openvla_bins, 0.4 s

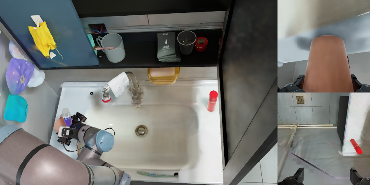R 482 32 775, 16 -2 99, -99 -2 16, 88. L -341 149 1241, -71 -12 69, -49 80 -36, 87. Camera 1181, -13 -48 -87

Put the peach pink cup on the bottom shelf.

128 128 128 128 128 128 255 128 128 128 128 129 130 137
